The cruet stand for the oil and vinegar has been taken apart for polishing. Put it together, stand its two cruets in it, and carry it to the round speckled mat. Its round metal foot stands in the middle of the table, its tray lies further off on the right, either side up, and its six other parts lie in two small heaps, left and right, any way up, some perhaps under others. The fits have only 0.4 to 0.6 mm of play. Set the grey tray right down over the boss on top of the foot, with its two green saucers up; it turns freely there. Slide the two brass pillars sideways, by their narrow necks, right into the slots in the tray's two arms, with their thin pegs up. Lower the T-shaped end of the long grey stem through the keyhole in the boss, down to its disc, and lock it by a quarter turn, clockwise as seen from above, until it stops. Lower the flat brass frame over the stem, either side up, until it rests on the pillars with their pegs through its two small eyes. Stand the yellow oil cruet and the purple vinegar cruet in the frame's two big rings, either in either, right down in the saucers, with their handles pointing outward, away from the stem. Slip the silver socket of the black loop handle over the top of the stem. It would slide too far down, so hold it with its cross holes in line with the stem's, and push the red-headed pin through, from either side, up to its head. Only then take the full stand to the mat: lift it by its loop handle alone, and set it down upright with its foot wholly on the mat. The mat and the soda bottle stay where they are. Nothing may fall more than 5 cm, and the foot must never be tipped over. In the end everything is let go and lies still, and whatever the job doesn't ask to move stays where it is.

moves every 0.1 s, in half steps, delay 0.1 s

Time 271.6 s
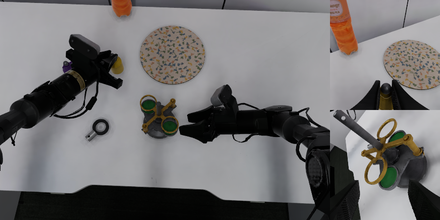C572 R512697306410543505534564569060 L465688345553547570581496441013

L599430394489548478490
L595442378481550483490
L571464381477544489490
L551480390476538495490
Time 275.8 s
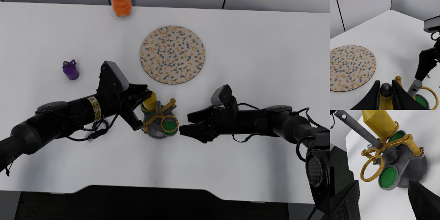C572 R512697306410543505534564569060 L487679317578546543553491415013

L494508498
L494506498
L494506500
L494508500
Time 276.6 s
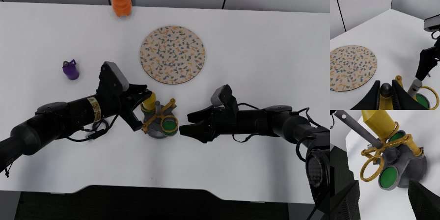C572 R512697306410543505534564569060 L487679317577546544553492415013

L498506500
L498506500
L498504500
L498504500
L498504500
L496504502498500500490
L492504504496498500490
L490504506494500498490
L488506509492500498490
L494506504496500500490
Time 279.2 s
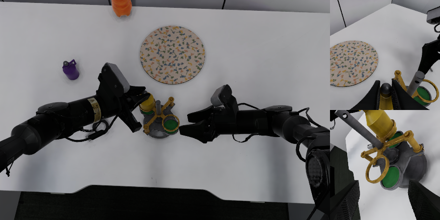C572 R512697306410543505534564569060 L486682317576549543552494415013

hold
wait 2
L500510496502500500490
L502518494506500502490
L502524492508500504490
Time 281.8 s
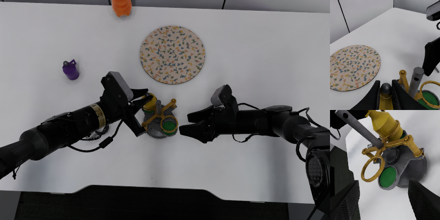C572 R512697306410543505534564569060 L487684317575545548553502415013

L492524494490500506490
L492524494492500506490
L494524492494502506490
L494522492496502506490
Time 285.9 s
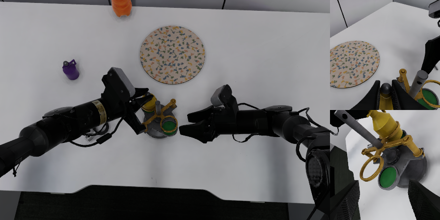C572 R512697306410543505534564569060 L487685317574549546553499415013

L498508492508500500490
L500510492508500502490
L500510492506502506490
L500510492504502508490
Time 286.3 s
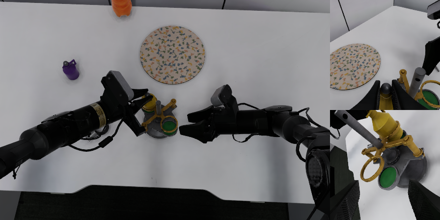C572 R512697306410543505534564569060 L487684317575546548554502416013

L500512494502500510490
L502512494503500512490
L502512494501500512490
L500512494499500512490
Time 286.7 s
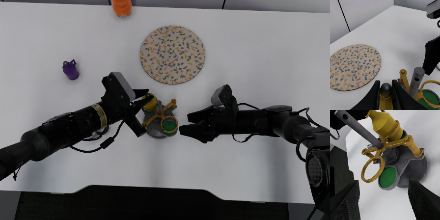C572 R512697306410543505534564569060 L488684317574547549553505416013

L500514496497500512490
L500514496495500512490
L498512498492500510490
L496514498490500508490
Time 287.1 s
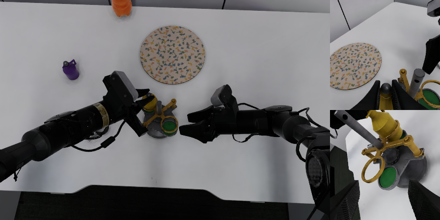C572 R512697306410543505534564569060 L488684317572550549553505415013

L496514498490500506490
L496514498490500504490
L494514498494500500490
L494516496
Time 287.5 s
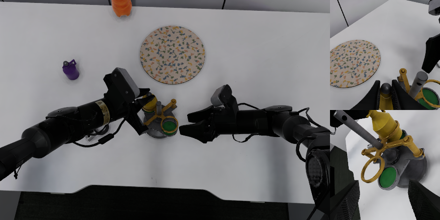C572 R512697306410543505534564569060 L488684317571553546553503415013

L496518494500500496490
L496518492502500496490
L496516494
L496518494
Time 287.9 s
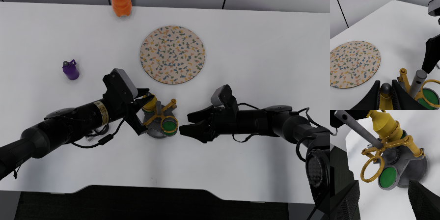C572 R512697306410543505534564569060 L488684317573550547553503415013

L496518496
L496518496
L496518494
L496518494
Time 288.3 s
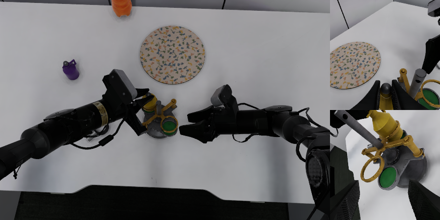C572 R512697306410543505534564569060 L488684317573549547553503415013

L496518496
L496518496
L496518494
L496518494
L496518494
L496518494
L496518494
L496518496496500500490
L496518496492500500490
L498516496490500498490
L498516496490500498490
L498516496490500498490
L500514496492500498490
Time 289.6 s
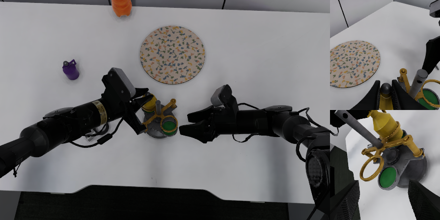C572 R512697306410543505534564569060 L487685317573550546553500415013

L500514494494500498490
L498514494498500496490
L498514492500500494490
L498514492502500494490
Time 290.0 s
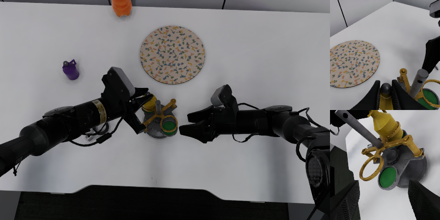C572 R512697306410543505534564569060 L487685318574549546553499415013

L500512492504500496490
L502512490504500498490
L502514490506500500490
L502514490506500504490
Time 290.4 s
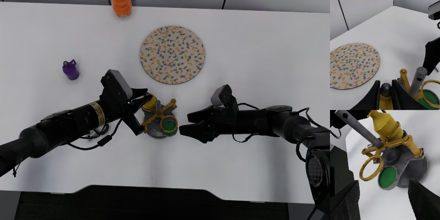C572 R512697306410543505534564569060 L487685317575546547553500415013

L504514490506502506490
L502516490506502506490
L502516490504500508490
L504516492502500510490
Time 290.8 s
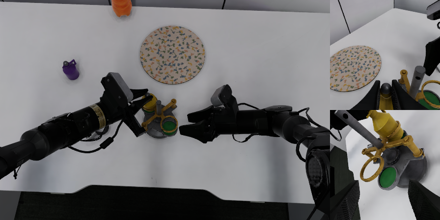C572 R512697306410543505534564569060 L487685317575544549553504416013

L504516492501500512490
L502516490499500512490
L502516492499500514490
L502518492499500514490
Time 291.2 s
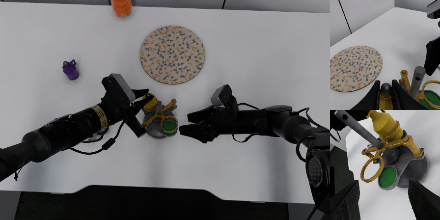C572 R512697306410543505534564569060 L488685317574545551554506416013

L502518492497500514490
L502518494495500514490
L500518494491500512490
L500518494491500512490
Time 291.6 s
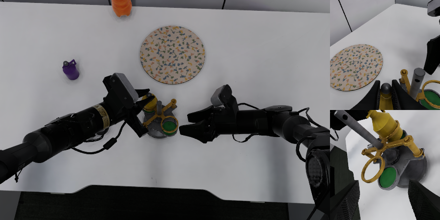C572 R512697306410543505534564569060 L488684317572548550554508416013

L500518494490500510490
L498518494490500510490
L498518494488500507490
L496518494488500505490
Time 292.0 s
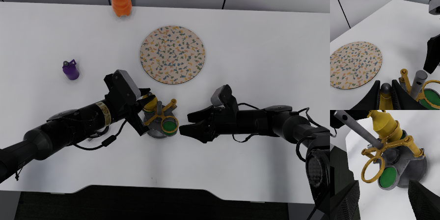C572 R512697306410543505534564569060 L489684317571552548553507416013

L496518494488500503490
L496518494488500501490
L496516494490500500490
L498516494490500498490
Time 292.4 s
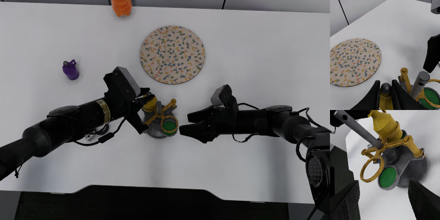C572 R512697306410543505534564569060 L488685318570554546553503416013

L498514494492502496490
L498514492494502494490
L500514492496502492490
L500512492496502492490
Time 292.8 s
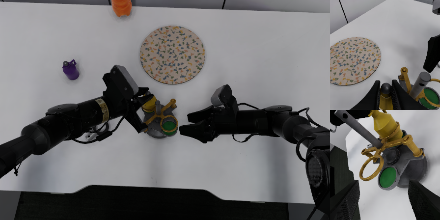C572 R512697306410543505534564569060 L488685318571554545553500415013

L500512490498500494490
L502514490500500496490
L504514490
L504514490502500500490
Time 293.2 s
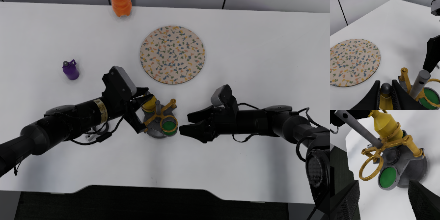C572 R512697306410543505534564569060 L487685318573551546553500415013

L503518488504500502490
L503520488504502504490
L503518488
L502520490
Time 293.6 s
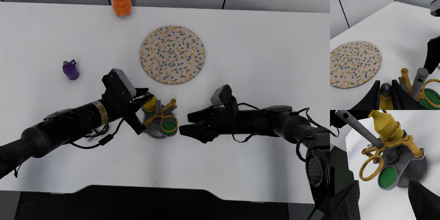C572 R512697306410543505534564569060 L488685318573549548554502416013

L502520490
L502520490
L502520490
L502520490
L502520490
L502520490
L502520490
L502520490
L502520490
L502520490
L502520490
L502520490494500502490
L500520492492500500490
L500520492490500498490
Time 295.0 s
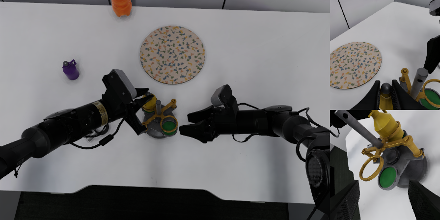C572 R512697306410543505534564569060 L488685318573549548553503415013

L500520492488500499490
L500518492486500497490
L500518492486500497490
L502518492488500497490
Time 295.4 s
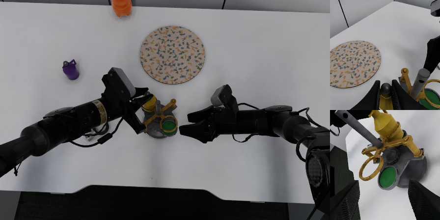C572 R512697306410543505534564569060 L487686318573550546553500415013

L504506494492500494490
L504506492496500492490
L504506492500500492490
L502506490502500490490
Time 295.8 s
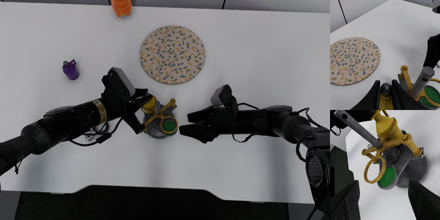C572 R512697306410543505534564569060 L487687318574551545553498415013

L502506492504500490490
L502506492502500490490
L504502492504498490490
L506504490502498492490
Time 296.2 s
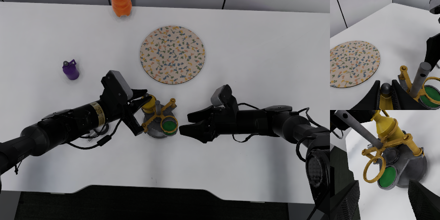C572 R512697306410543505534564569060 L487687317575547546552501415013

L506504490502498494490
L508504490502498498490
L508504490502498500490
L506504492502498498490
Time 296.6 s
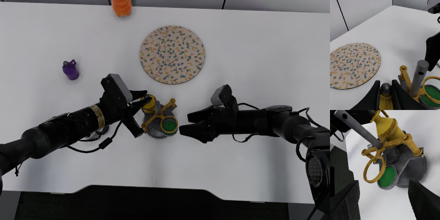C572 R512697306410543505534564569060 L487687317575545548552504415013

L506504492502498500490
L506504492504498500490
L506504490504498502490
L506504490
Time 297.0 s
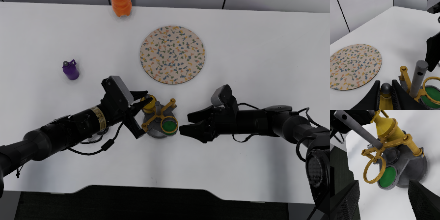C572 R512697306410543505534564569060 L487687317575544550553507415013

L506506492502498506490
L506506492500498508490
L506506492498498508490
L504506494496498508490
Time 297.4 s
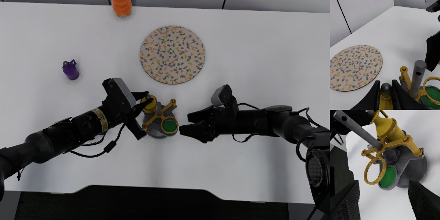C572 R512697306410543505534564569060 L488687316574544551553510416013

L504506494496498510490
L504506494496498510490
L502508494496498510490
L500508496492498508490
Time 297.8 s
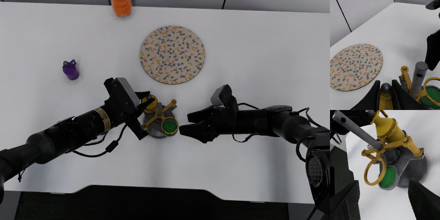C572 R512697306410543505534564569060 L488687316572547551552513416013

L500508496490498508490
L500508496490498506490
L500508494490498506490
L500508492490498506490
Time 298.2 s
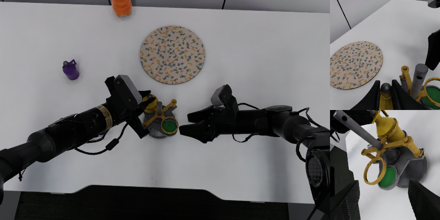C572 R512697306410543505534564569060 L489687317570551550552512416013

L500508494488498509490
L498508494488498507490
L498508494488498505490
L496508492488498503490
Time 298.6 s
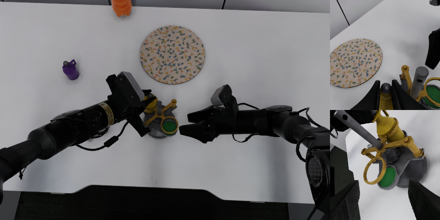C572 R512697306410543505534564569060 L489687317569555548552510415013

L496508492486496499490
L496508492486496497490
L496508492486496497490
L498508492488498495490
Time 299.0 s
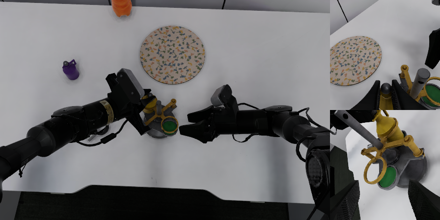C572 R512697306410543505534564569060 L489687318568557546552507415013

L498508492488498495490
L498506492488498493490
L500506492490498490490
L502506492491500488490
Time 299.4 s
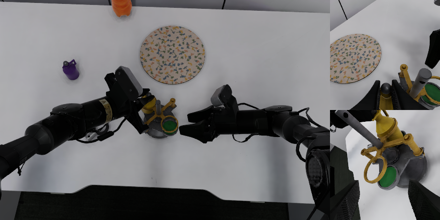C572 R512697306410543505534564569060 L488687318568558545553504415013

L502506490491500488490
L502506490493500486490
L502506490493500486490
L502504492493498484490
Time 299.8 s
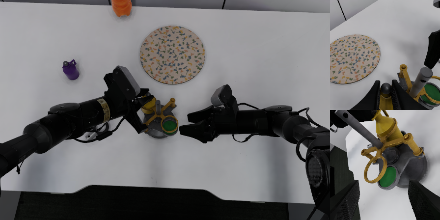C572 R512697306410543505534564569060 L488687318571556544552501415013

L502506492493498484490
L502506492495498488490
L504508490496498492490
L506508490498498494490
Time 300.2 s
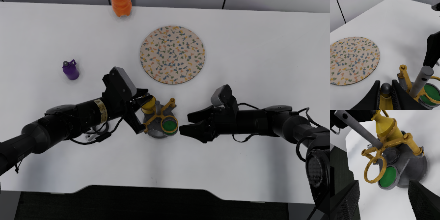C572 R512697306410543505534564569060 L487687318573552544552500415013

L506510490500498496490
L508510490502498498490
L505512488502500500490
L505512488502500500490
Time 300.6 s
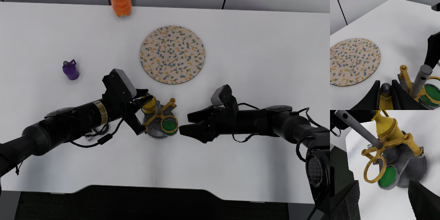C572 R512697306410543505534564569060 L487687318573551546552502415013

L505512488502498500490
L506510490
L504510492
L504510492
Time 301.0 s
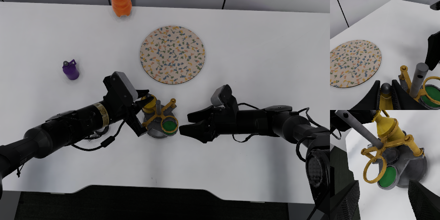C572 R512697306410543505534564569060 L488687317572550548553505415013

L504512490
L504512490
L504512490
L504512490
L504512490
L504512490
L504512490
L504512490
L504512490
L504512490
R510490498488510501500 L502508494
R520480497476520503500 L500504496
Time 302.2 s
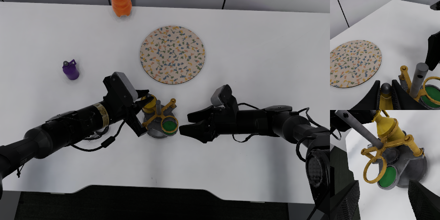C572 R512697306410543505534564569060 L488687317572550548553506415013

R536470492456536506500 L500504496494500500514
R546466488442546509500 L500506496494500500514
R549464484435554513500 L502504496496498498510
R549466482433556515500 L502502496
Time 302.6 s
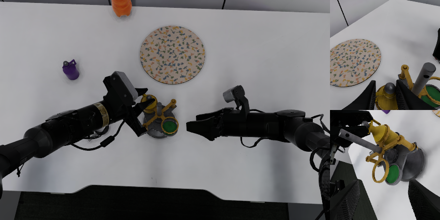C572 R518692304410542513543578545060 L488687317572551547552504415025

R545470480437554517500 L483490485
R541474480441550517500 L465478472
R531482483453540514500 L451474484494490500500
R525488485460532512500 L448476502490482502500
